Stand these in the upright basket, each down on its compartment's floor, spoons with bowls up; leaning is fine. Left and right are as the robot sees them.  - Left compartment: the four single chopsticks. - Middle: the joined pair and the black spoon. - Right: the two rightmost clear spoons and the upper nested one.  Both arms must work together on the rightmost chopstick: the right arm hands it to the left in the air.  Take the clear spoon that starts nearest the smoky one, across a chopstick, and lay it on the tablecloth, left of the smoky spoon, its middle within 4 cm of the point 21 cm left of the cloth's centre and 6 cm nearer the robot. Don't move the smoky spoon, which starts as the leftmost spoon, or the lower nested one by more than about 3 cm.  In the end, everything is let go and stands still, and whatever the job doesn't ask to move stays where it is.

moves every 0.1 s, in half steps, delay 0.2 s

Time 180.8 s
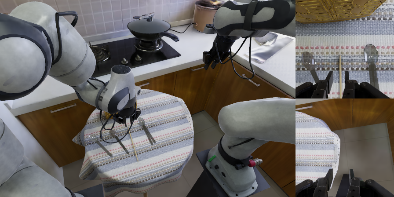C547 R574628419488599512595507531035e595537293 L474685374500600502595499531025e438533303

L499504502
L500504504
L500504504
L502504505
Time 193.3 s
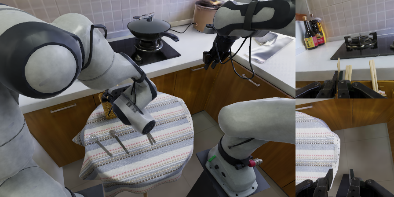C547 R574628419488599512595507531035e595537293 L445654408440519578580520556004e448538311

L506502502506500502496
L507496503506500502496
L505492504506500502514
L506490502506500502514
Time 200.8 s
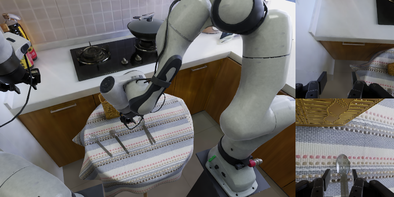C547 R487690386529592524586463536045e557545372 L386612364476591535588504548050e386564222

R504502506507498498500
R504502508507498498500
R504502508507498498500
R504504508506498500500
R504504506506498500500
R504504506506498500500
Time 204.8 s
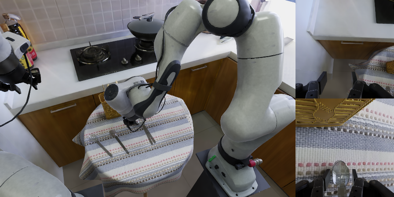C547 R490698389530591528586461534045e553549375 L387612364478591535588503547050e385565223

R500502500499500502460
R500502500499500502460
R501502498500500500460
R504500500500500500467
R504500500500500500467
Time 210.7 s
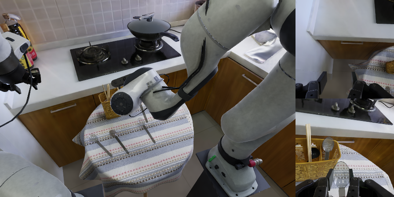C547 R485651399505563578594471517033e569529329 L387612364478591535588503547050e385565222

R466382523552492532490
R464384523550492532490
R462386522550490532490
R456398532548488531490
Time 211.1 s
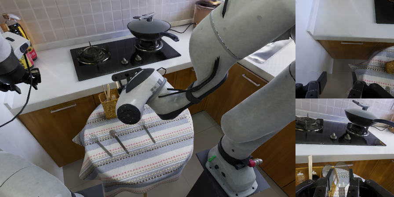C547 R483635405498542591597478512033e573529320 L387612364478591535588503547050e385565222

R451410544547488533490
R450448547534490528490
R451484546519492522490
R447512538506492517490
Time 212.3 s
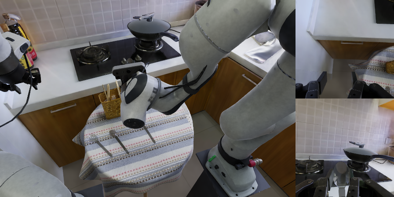C547 R478618418491504600599488510033e568530331 L387612364478591535588503547050e385565222

R455516513495492513490
R458514510495492513490
R459508508495494513490
R459506508495494513490
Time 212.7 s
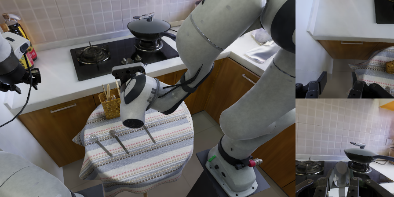C547 R477619419490503599599488510033e566530335 L387612364478591535588503547050e385565222

R459506508495494513490
R461508507495492513490
R461510507495492513490
R461510507495492513490
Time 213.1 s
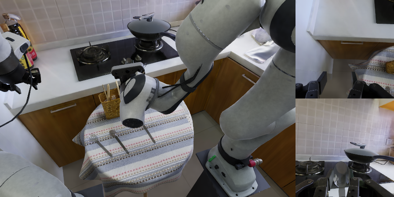C547 R476619419490503600599489510033e566530336 L387612364478591535588503547050e385565222

R461510507495492513490
R461510507495492513490
R461510507495492513490
R467512507495494509490
R476514506495498507490
R486512503
R492506499
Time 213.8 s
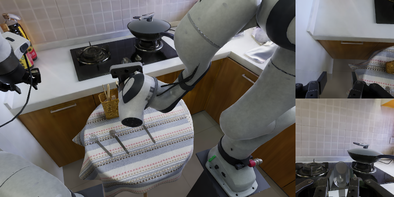C547 R473619420488503599599493512033e566531338 L387612364478591535588503547050e385565222

R493502495
R495498496
R496496494
R496496494
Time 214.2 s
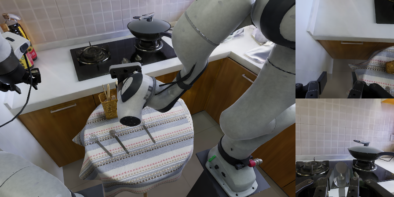C547 R472620421488505599599494512033e565531341 L387612364478591535588503547050e385565222

R496496494
R496496494
R496496494
R496496494
R498498495
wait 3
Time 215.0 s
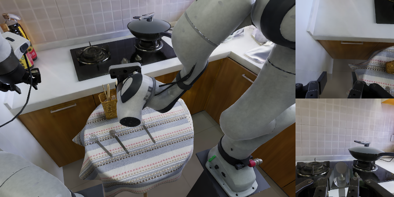C547 R472620420488504599599495513033e565531341 L387612364478591535588503547050e385565222

hold
R500526500
R500552500
R501570498
R503584499
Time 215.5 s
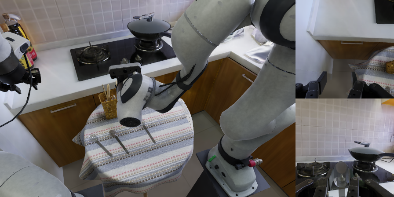C547 R472620420488503599599495513033e565531341 L387612364478591535588503547050e385565222

R503582497
R503574497
R501578496
R502584494
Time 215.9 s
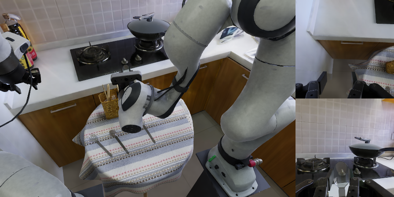C547 R472629420487503599599495513033e560535353 L387612364478591535588503547050e385565222

R500578496
R500576496
R497566497
R496556499
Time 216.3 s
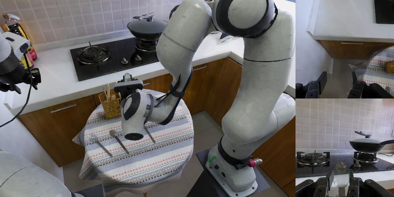C547 R473642419487503599599495514033e552543363 L387612364478591535588503547050e385565222

R498546499e479540544
R498536499e485536539
R500530500
R500524500
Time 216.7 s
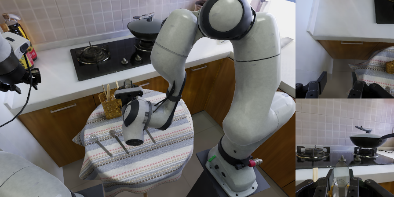C547 R473651418487503599599494514033e547549369 L387612364478591535588503547050e385565222

R501514503
R501510503
R500510500e502516524
R500512500e501520526
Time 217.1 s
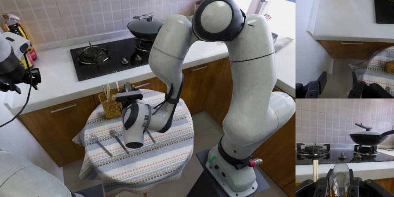C547 R473655418487504599599494513033e545553373 L387612364478591535588503547050e385565222

R501516498
R502514501
R502506501
R503500503
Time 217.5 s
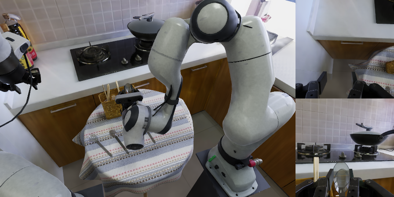C547 R472657417486503599599494514033e544555375 L387612364478591535588503547050e385565222

R503496503
R503494503498502499514
R503494503498502499510
R503494503498502499510
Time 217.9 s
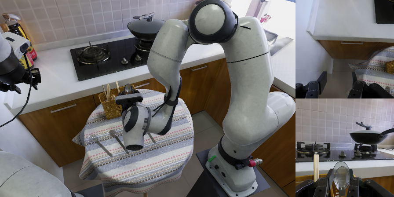C547 R472658417487503599599494513033e543557376 L387612364478591535588503547050e385565222

R503494503
R503494503
R503494503
R503496503
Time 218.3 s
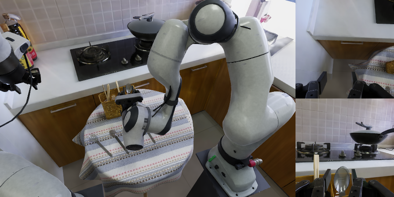C547 R472658417487503599599494513043e544556376 L387612364478591535588503547050e385565222

hold
hold
hold
hold
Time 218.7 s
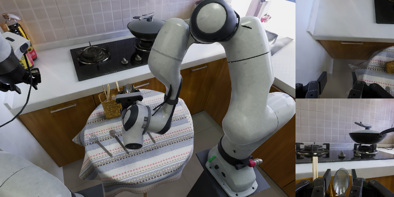C547 R473657418488504599599496512043e544556376 L387612364478591535588503547050e385565222

hold
hold
hold
hold
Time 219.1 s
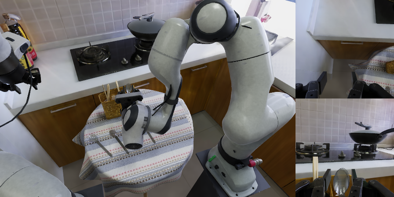C547 R473657418488504599599495513043e545556376 L387612364478591535588503547050e385565222

hold
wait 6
R504488482
R506472466
R527448450490498498500
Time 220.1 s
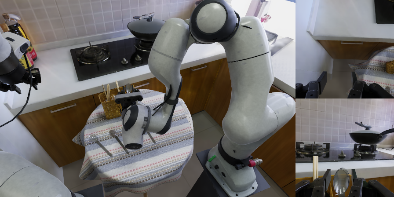C547 R472657418488504599599494513043e545556376 L387612364478591535588503547050e385565222

R546422445484498498500
R560418467480494497500
R569420494482492496500
R573434515486492492500e619378342
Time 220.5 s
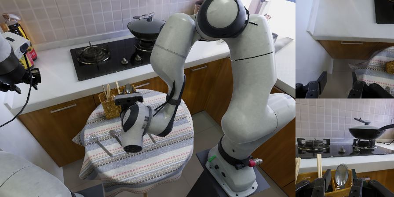C547 R474654410488513598599495512043e550551373 L387612364478591535588503547050e385565222

R577446523486494492500e606396315
R573454523486496491500
R571464522484496492500e637478500
R569472522479498492500e661510567
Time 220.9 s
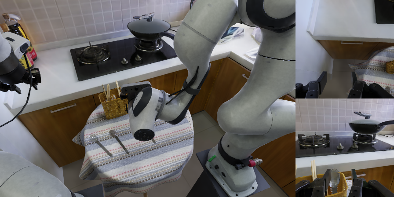C547 R482646409484526595598496517043e568535360 L387612364478591535588503547050e385565222

R566474523472500494500e686536607
R568466524460498498500e741572631
R570460524451496501500
R556464517457494505500
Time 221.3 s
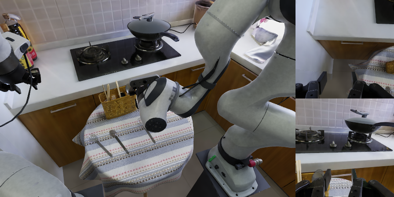C547 R492643412487533594598489518043e585533358 L387612364478591535588503547050e385565222

R561464514454492508507
R566466508455492506507
R551474500464492506507
R546478498468494505500
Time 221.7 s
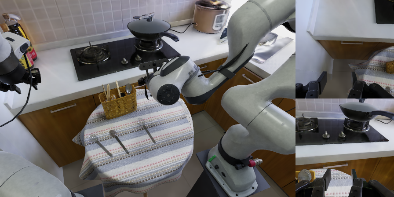C547 R503638417487552584597490521046e617544369 L387612364478591535588503547050e385565222

R540486496471496504500
R538490495470496499500
R539488498470496499500
R550484504466494500500
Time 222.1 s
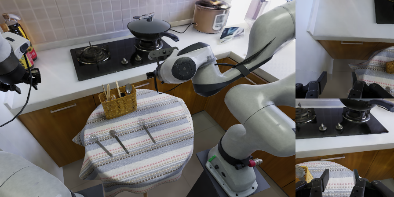C547 R512635419486565575597493524050e638558368 L387612364478591535588503547050e385565222

R555482508464494499500
R553478513465496502500
R534480511473496505500
R524482509477498504500
